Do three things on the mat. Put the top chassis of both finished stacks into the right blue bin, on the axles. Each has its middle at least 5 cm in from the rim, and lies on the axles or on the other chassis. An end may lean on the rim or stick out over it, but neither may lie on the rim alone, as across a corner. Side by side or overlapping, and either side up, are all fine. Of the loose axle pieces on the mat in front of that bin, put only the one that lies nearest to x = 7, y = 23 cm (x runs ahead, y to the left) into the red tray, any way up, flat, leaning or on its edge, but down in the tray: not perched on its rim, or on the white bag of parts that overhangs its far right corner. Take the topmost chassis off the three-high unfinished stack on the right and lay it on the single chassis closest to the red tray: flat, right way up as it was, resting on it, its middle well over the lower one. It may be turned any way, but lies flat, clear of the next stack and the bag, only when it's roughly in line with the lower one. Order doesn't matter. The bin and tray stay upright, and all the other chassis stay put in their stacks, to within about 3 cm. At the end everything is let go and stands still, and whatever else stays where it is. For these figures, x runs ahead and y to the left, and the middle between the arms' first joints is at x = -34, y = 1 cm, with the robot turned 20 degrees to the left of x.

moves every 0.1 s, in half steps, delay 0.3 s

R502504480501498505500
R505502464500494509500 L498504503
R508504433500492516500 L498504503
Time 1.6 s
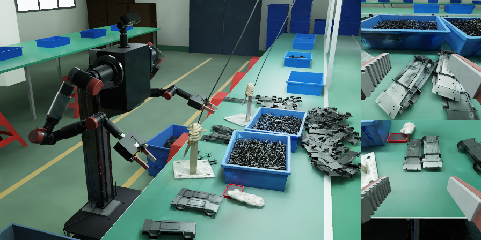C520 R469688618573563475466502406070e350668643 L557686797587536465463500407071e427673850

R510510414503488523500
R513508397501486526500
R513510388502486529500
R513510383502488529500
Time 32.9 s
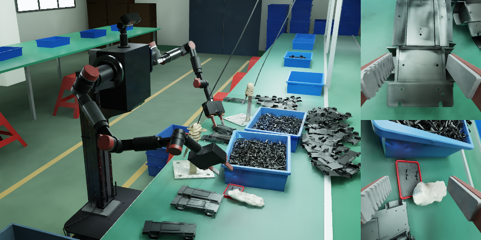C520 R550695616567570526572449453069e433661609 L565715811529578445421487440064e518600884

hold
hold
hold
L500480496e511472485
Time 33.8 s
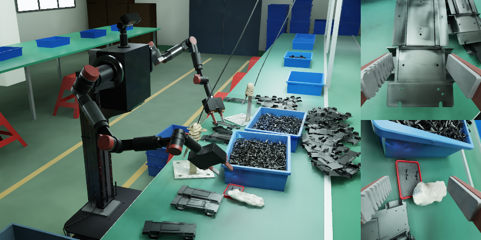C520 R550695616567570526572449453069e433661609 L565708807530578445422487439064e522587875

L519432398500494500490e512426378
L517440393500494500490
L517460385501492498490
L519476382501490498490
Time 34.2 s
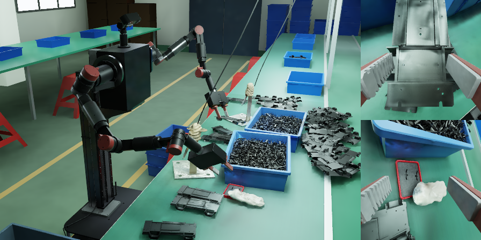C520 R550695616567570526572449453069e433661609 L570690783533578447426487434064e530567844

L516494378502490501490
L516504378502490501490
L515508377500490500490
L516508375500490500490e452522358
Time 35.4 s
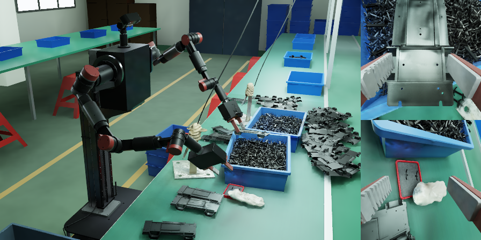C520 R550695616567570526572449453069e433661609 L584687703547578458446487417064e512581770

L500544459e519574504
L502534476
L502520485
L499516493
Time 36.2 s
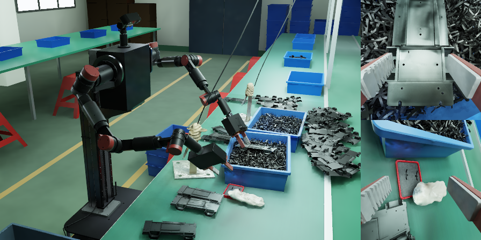C520 R550695616567570526572449453069e433661609 L585697687547578458447487416068e512601765

hold
hold
hold
hold
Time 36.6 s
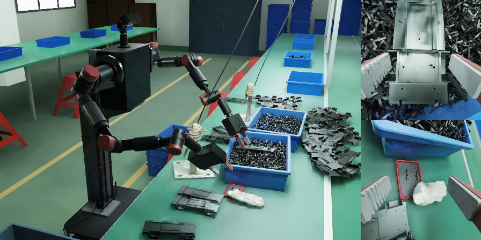C520 R550695616567570526572449453069e433661609 L585696688547578458447487416071e511597765

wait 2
L491484508
L484468516
L477446533501500498500
L467436550503502499500
L473454579506506497500
L475480605508508498500
L474490614509508500500
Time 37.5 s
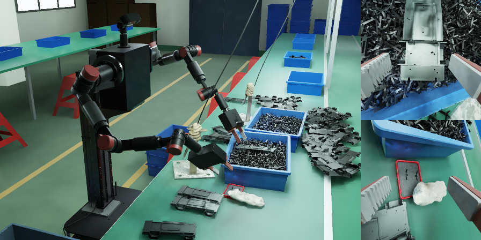C520 R550695616567570526572449453069e433661609 L579688695546579459447488416071e508585765

L476494615509508500500
L474502614510508499500
L472510613507508499500
L472522610504506500500
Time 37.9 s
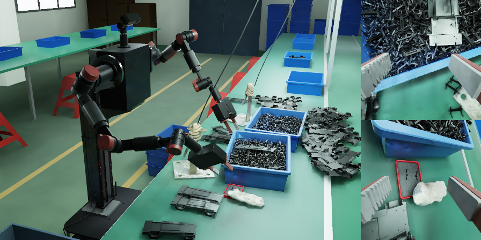C520 R550695616567570526572449453069e433661609 L572687720543582462441494419071e505569769

L468530608504504500500e492510486
L467540606504502500500e499528481
L465550602504504500500
L466554600
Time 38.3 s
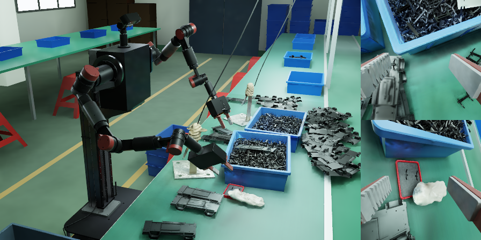C520 R550695616567570526572449453069e433661609 L565692747542584464437498422071e506567770

L465554598502500501500
L472548581
L477542565
L481532545
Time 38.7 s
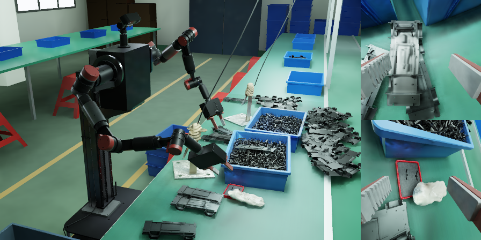C520 R550695616567570526572449453069e433661609 L559702766541584465436500424071e510575769

L489522528
L495510513
L498502503
hold
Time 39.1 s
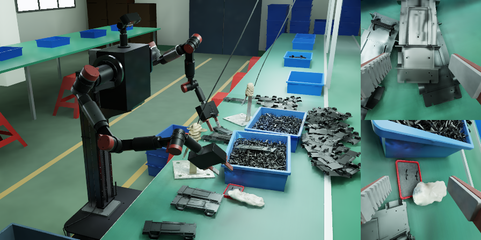C520 R550695616567570526572449453069e433661609 L555709777541585465436500423071e516583771

hold
L507516495
L516534488
L513536489
L512530491
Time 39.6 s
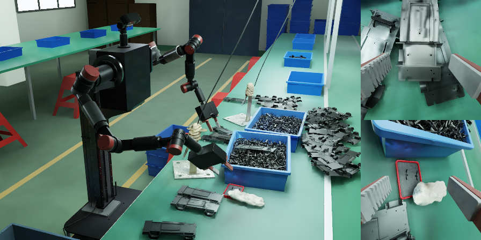C520 R550695616567570526572449453069e433661609 L556712776541584465436500423071e517586771

L508520493
L505512496
L501506498498500499471
L500502500498500499471e493508492
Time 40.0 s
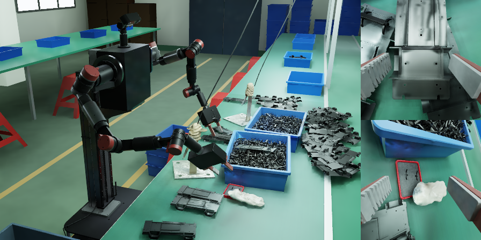C520 R550695616567570526572449453069e433661609 L559717775541584465436500423071e518591771

L500500500500500500479e492504491
L500500500502500501479
L500500500500500500479
hold
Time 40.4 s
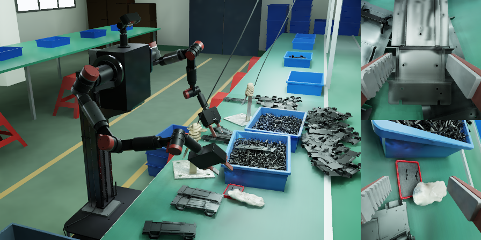C520 R550695616567570526572449453069e433661609 L559718775542584465436500423064e518592770

hold
hold
hold
L491480504
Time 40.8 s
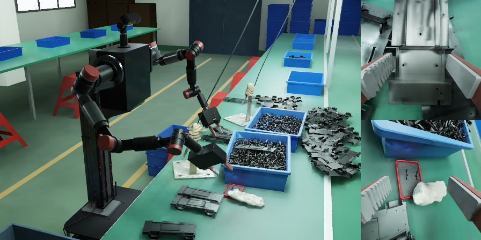C520 R550695616567570526572449453069e433661609 L559717775541584465436499423064e516590770

L481458505
L460432509
L443414516
L467390506
L494372499
L529396461499496497490
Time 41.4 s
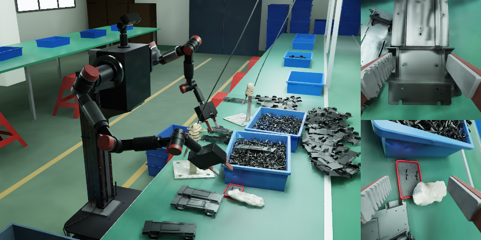C520 R550695616567570526572449453069e433661609 L550705778541584466437499423064e512579770

L555426423499494497490
L565466406501496498490e467460509
L572496394501496498490e496496502
L570508393500492500490
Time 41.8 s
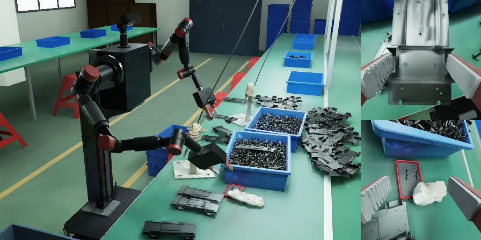C520 R550695616567570526572449453069e433661609 L554683770542584466439499421064e503560772

L570510393500492500490
L570510393500494500490
L568512393500494500490
L566516397500494500490
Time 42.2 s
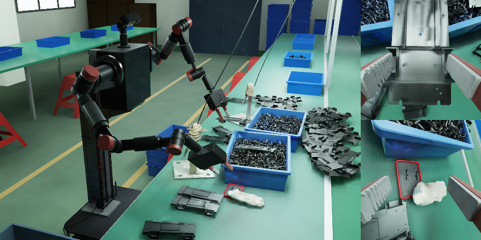C520 R550695616567570526572449453069e433661609 L570683746545584469443500418063e502560773

L565520399499494502490
L551534419
L537548438502496501490
L522544457
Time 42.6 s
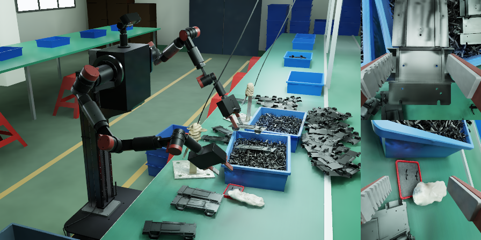C520 R550695616567570526572449453069e433661609 L586685722546583470447499415063e512571774

L509538475e519558504
L505524487e515536506
L504514493
L502506497
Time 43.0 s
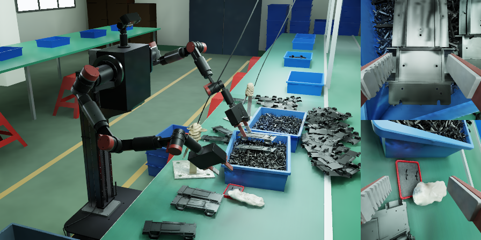C520 R550695616567570526572449453069e433661609 L591694711546584471448500415063e520587776

hold
hold
hold
hold
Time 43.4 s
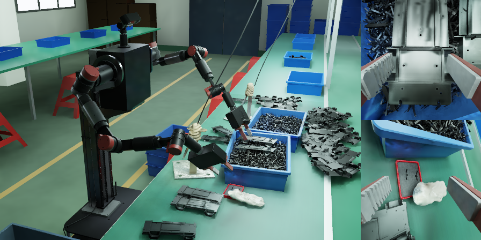C520 R550695616567570526572449453069e433661609 L592695711547584472448500415063e521590776

L500500500500500500514
L500500500500500500507
hold
hold
hold
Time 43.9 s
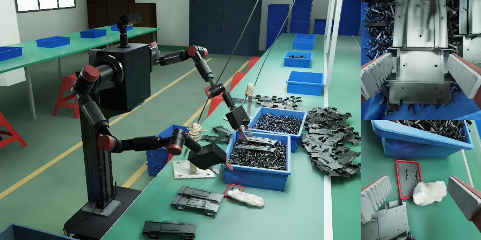C520 R550695616567570526572449453069e433661609 L592695711547584472448500415071e521590776

hold
L490480506
L482460511
L478440515
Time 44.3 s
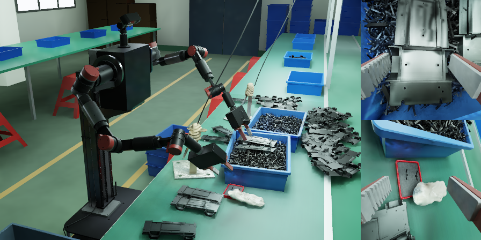C520 R550695616567570526572449453069e433661609 L591695711546584472448500415071e520586776

L471428518
L479440513
L488460509
L494480503
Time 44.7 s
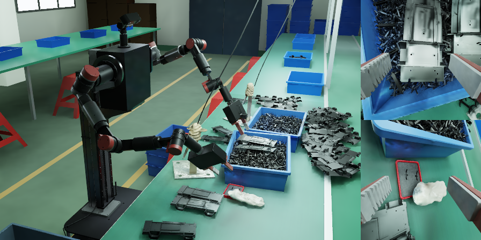C520 R550695616567570526572449453069e433661609 L587684715546584472448500414071e518578777

L500494500
hold
hold
hold
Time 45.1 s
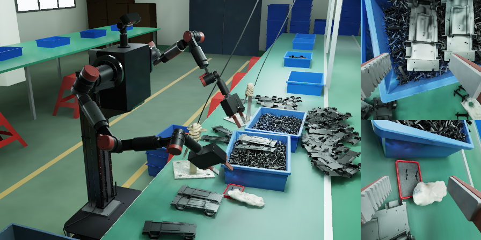C520 R550695616567570526572449453069e433661609 L585679716546584472448500414071e515570778

hold
hold
hold
hold
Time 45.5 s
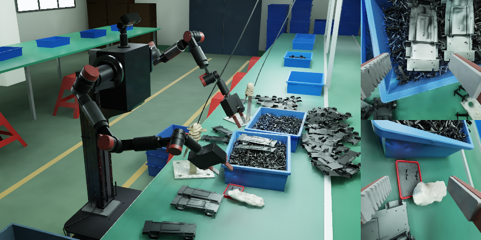C520 R550695616567570526572449453069e433661609 L585679716546584472448500414071e515570778

hold
hold
hold
hold
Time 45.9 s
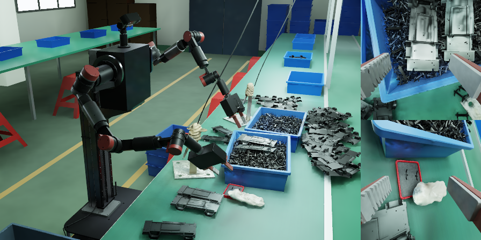C520 R550695616567570526572449453069e433661609 L585679716546584472448500414071e515570778

hold
hold
hold
hold
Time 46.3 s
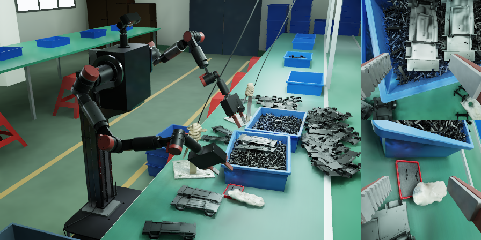C520 R550695616567570526572449453069e433661609 L585679716546584472448500414071e515570778

done
